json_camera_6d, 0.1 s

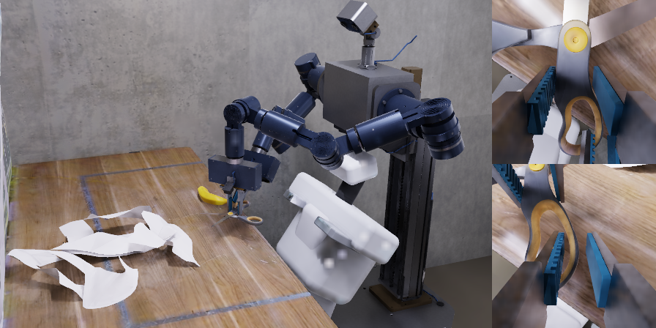R -25 112 1853, -39 90 -21, -79 -21 58, 17. L -33 139 1797, 0 93 36, -88 -17 45, 28. Camera 825, 0 -94 -34
{"right": {"position": [-0.025, 0.112, 1.853], "rotation": [-0.478, -0.393, -0.786, -0.786, -0.209, 0.582], "gripper": 0.017}, "left": {"position": [-0.033, 0.139, 1.797], "rotation": [-0.480, 0.320, -0.817, -0.877, -0.174, 0.448], "gripper": 0.028}}

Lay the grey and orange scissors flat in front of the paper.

{"right": {"position": [-0.025, 0.112, 1.853], "rotation": [-0.477, -0.392, -0.786, -0.786, -0.209, 0.582], "gripper": 0.022}, "left": {"position": [-0.034, 0.140, 1.796], "rotation": [-0.481, 0.320, -0.816, -0.877, -0.174, 0.448], "gripper": 0.000}}
